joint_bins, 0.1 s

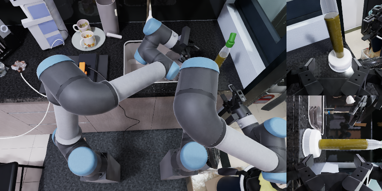R joints -288 -105 134 -32 -33 -268, 292 -452 103, 96 27 -2, 2 1 100, 85. L joints -229 -69 90 -155 -130 47, 459 -307 178, -13 -82 -55, -94 27 -19, 76. Camera -112 -9 835, 48 -3 -88, -4 -100 1

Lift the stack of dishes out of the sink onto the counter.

128 128 128 128 128 128 255 133 126 131 136 133 159 228
